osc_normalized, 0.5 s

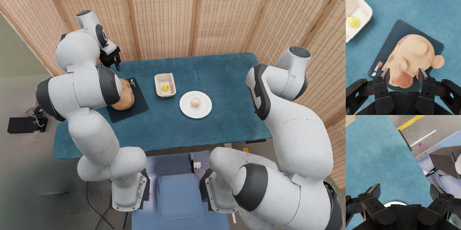R 300 -386 307, 0 0 -100, -90 43 0, 85. L 534 352 251, -13 -17 -98, -81 59 0, 50. Camera -193 20 1086, 48 0 -88, 2 -100 1

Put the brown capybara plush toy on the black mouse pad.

done
